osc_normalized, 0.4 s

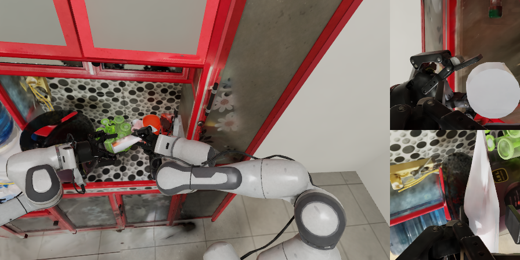R 533 29 334, 54 72 -44, -40 -24 -88, 42. L 508 84 335, 37 -91 -19, 92 38 -1, 88. Camera -2 -12 1095, 59 -21 -78, -13 -98 17

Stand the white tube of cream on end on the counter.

[0.002, 0.000, 0.001, 0.004, 0.005, -0.003, 0.94, -0.006, 0.017, 0.004, 0.000, 0.000, 0.000, -1.00]
